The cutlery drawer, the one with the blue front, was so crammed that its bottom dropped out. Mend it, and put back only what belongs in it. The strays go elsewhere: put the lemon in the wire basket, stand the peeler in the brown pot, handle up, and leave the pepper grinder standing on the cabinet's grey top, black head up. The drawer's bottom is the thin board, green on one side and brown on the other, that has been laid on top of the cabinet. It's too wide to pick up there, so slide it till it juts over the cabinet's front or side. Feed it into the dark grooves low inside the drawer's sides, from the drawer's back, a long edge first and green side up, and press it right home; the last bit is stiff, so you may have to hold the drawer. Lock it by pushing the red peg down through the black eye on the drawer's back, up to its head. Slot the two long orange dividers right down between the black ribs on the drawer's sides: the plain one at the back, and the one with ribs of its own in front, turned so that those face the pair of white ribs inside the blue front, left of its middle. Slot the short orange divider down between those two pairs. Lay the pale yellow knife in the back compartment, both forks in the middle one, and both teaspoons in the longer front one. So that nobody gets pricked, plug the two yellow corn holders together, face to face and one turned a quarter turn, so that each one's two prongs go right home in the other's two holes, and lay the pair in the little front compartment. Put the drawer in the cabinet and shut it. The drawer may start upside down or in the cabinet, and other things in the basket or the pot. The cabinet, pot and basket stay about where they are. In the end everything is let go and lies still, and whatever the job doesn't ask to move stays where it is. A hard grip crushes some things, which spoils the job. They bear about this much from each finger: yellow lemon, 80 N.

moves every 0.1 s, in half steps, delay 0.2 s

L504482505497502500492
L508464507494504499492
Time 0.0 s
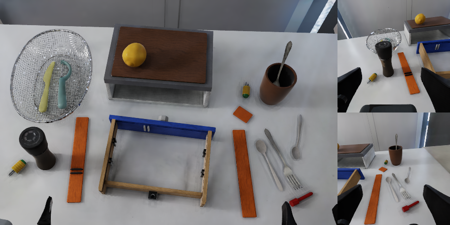C561 R574674295499523597599510499100 L434673299509531595599510488100

L516424520489508499500
L526392533485510497500
L531378552482512494500
L534380562481512495500
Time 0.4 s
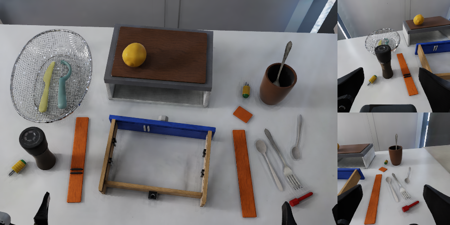C561 R574674295499523597599510499100 L435666301510536593598510485092

L537392575478512495500
L542400584478512495500
L546414596478510495500
L547424603476508496500
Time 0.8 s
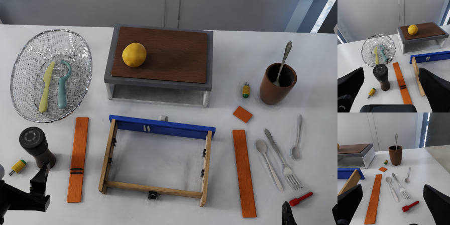C561 R574674295499523597599510499100 L440646311516545588597507478092

L542446597480506498500
L537462588483506498500
L535472579484506500500
L528482554489504499500
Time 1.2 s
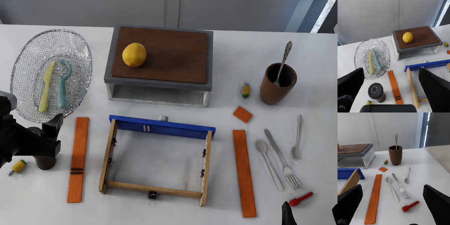C561 R574674295499523597599510499100 L447635328521556580596503474092

L530484553489504499500
L534490562489504499500
L540490576487504500500
L531494555490502500500
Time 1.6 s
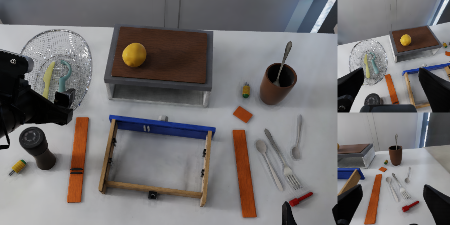C561 R574674295499523597599510499100 L451632339522562575596500471092

L531500555490502500500
L535504559490502500500
L542508571490502500500
L531506552492502499500
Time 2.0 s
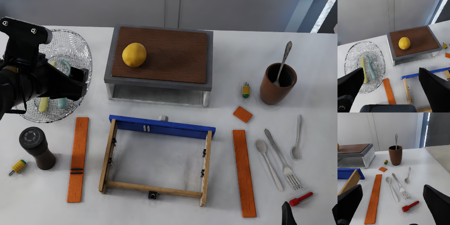C561 R574674295499523597599510499100 L456632350523567571595499470092

L533512551490502500500
L538518557490502500500
L545522566488502502500
L535518547491502502500
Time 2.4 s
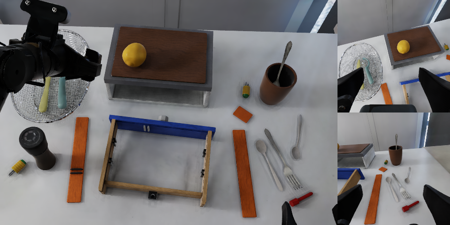C561 R574674295499523597599510499100 L461635360523571567595499469092

L535524544491500502500
L538528547490500500500
L545536556490500500500
L534528539493502501500
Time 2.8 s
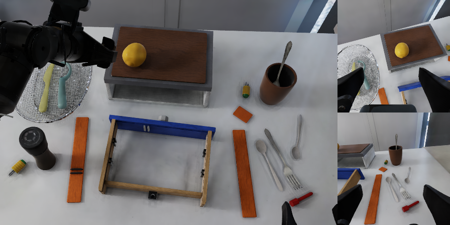C561 R574674295499523597599510499100 L466639369522575562595498468092

L534534537493502501500
L538538541491500502500
L546546548491500502500
L535538531491500502500
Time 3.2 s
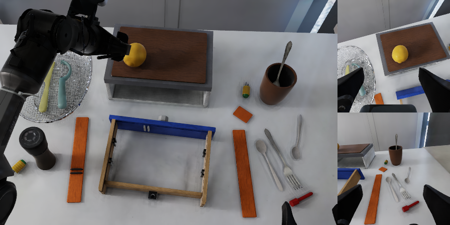C561 R574674295499523597599510499100 L471646377522578558595498468092

L532538523493500501500
L529532520494500502500
L528530522
L527528517496500501500
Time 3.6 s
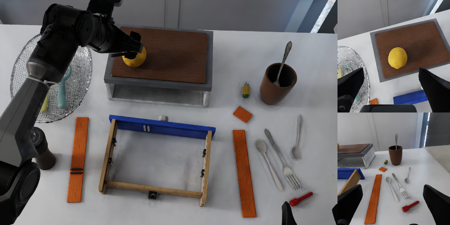C561 R574674295499523597599510499100 L476654383521582554595497468092

L524524514
L519516511497500500500
L516510507
L517508505497500500500
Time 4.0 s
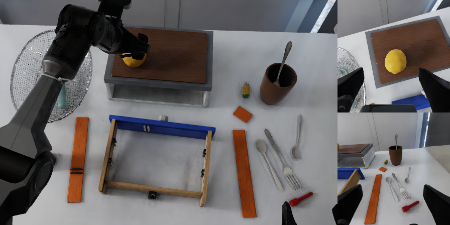C561 R574674295499523597599510499100 L479660386520583552595498468092

L517508505
L515510503
L515510503497500500500
L514506502
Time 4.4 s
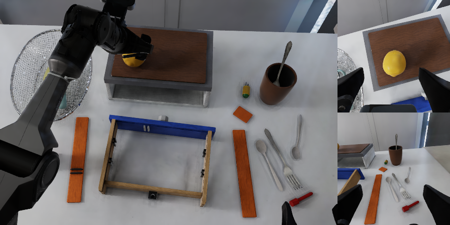C561 R574674295499523597599510499100 L481663388520584551595497468092

L510500500
L509496498
L509492498
L509492498
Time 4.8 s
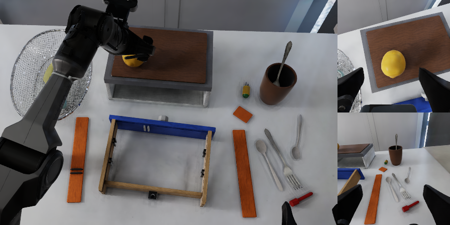C561 R574674295499523597599510499100 L482665388519585549595497468092

L509494498
L509496498
L507496497
L507496497
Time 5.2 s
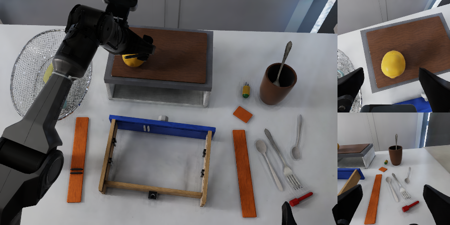C561 R574674295499523597599510499100 L482664388519585549595497468092

L507496497
L507496497
L507496497
L507496497
L507496497
L504496499
L503496500
L502496499
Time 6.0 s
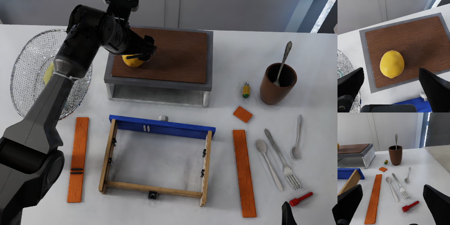C561 R574674295499523597599510499100 L482664388519585549595497468092

L502496499
L502496499
L502496499
L502496499
L502496499
L502496499
L502496499
L502496499
L502496499
L504504505
L505512509
L507536518498500501500
L511556527497500503500
L515568534497500503500
L515570534497500503500
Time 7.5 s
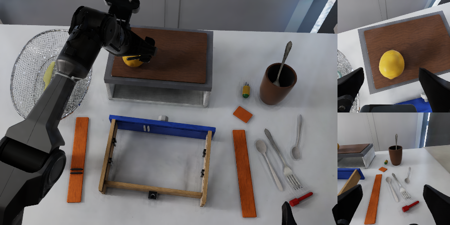C561 R574674295499523597599510499100 L483667389519585548595497468092

L513556528
L509542521
L504526512
L503512510
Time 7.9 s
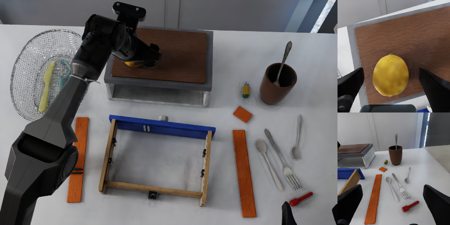C561 R574674295499523597599510499100 L485679394518587546595498468092

L503502507
L503500507
L502498506502500499493
L501498504502500499493
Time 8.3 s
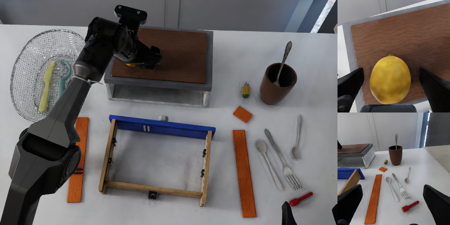C561 R574674295499523597599510499100 L485682395517587546595498468092

L501500502500500500486
L501500502500500500486
L501500502500498500486
L500502500500498500486
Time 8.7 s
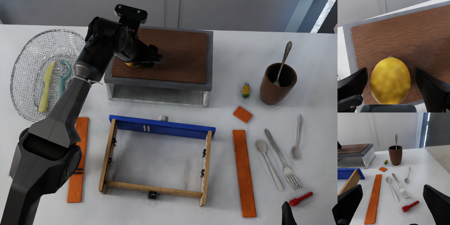C561 R574674295499523597599510499100 L485681395518587546595498468077

L500502500500500500486
L500502500500500500486
L501498502502500499486
L501496502502500499486
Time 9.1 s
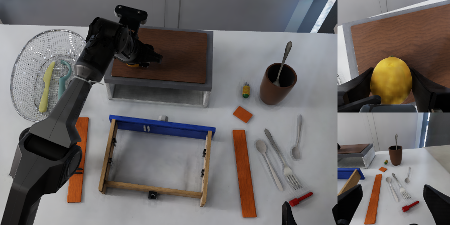C561 R574674295499523597599510499100 L485682395517587546595498468057

L501496502502500499486
L501496502502500499486
L501496502502500499493
L501496502502500499493
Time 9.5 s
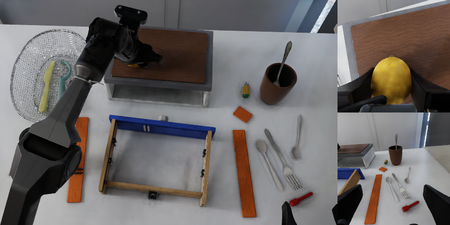C561 R574674295499523597599510499100 L485682395517587546595498468051

L501484502503500497493
L501472502507500497490
L493452498513498494490
L486432498519496492490
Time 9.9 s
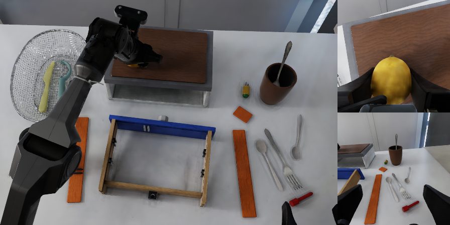C561 R574674295499523597599510499100 L485682395517587546595498468051

L461430493519488492490
L439436488517482492490
L437452489512480493490
L427468489509478495490
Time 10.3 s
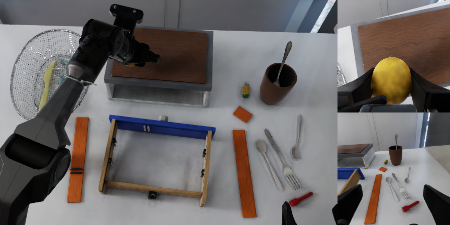C561 R574674295499523597599510499100 L483676391517585550596498471051

L421476484506476498490
L414478479506474498490
L411478479505474496490
L411480479506474498490
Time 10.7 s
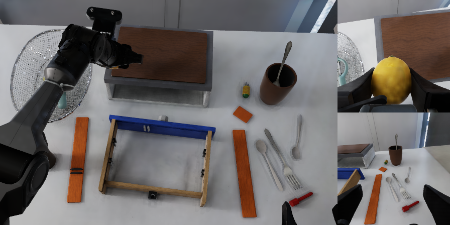C561 R574674295499523597599510499100 L471674387512584552598497482051

L411482479506474498490
L439482488506482498490
L440486489506482498490
L432488485506480498490
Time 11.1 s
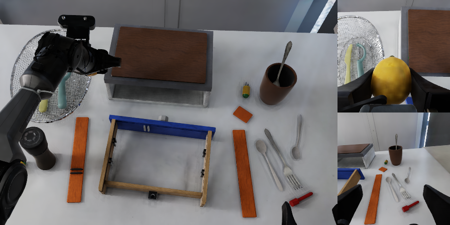C561 R574674295499523597599510499100 L458674382504585552600497496051

L418492478506476498490
L437490489506482498490
L437492489506482498490
L432496485506480498490
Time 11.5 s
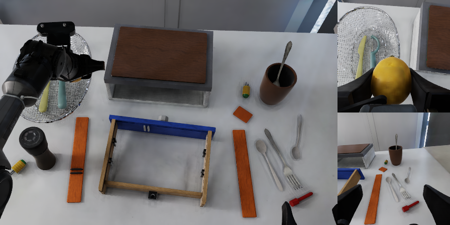C561 R574674295499523597599510499100 L447674378499586552600497507051

L421500479504476499490
L439494488506482501490
L439496488506482501490
L432500485507482499490
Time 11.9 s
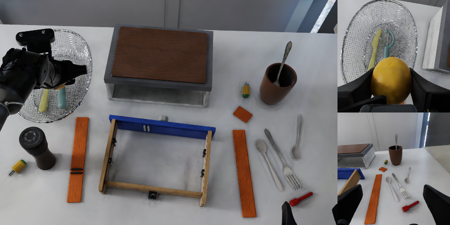C561 R574674295499523597599510499100 L437676374494586550598497518051

L423508480506478498490
L440502489504484499490
L440504489504482499490
L435506486506482501490
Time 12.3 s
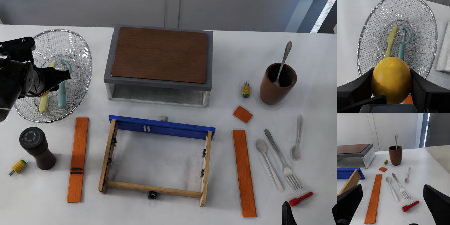C561 R574674295499523597599510499100 L427679370488586549596497528051

L424514479506478501490
L440506486506484501490
L440508486506484501490
L435510486506482501490
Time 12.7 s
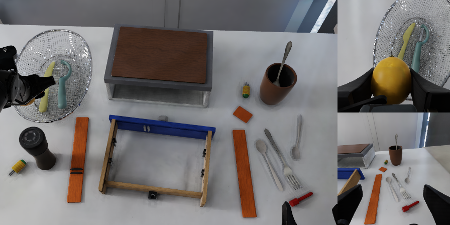C561 R574674295499523597599510499100 L417683366483587546592497538051

L423518480504478499490
L442510488504484499490
L443514487504484502490
L436520484504482502490
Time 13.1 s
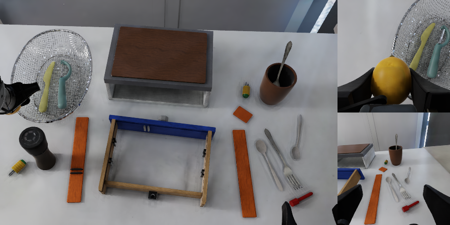C561 R574674295499523597599510499100 L407686362479587544588497547051

L428528481503480500490
L440522486503484500490
L450522489503486500490
L454522491503488500490
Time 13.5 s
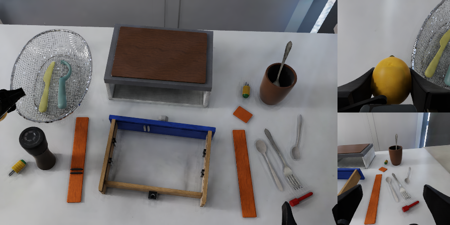C561 R574674295499523597599510499100 L398690358475587542583498556051

L455522492503490500490
L457520491503490500490
L464516493503490500490
L469512497503492500490
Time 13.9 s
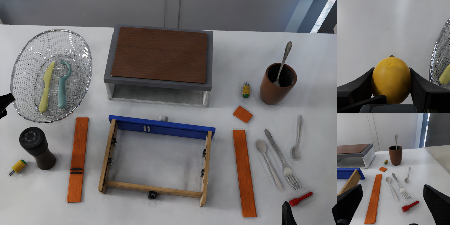C561 R574674295499523597599510499100 L391694355472587540579498561051

L473510498501494502490
L476510499
L478510498503496500490
L479510499503494500490
